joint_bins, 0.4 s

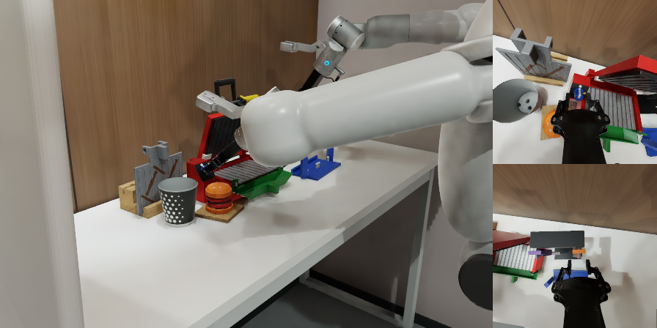R joints 97 39 -101 -67 122 49 -30, 650 -229 174, 54 10 -84, 17 -99 -1, 36. L joints -70 37 86 -90 -115 2 56, 622 153 92, 77 1 -64, 19 -96 21, 42. Camera -152 909 467, 62 -71 -32, -75 -66 0

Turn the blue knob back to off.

128 128 128 128 128 128 128 131 123 145 123 89 121 124 150 155
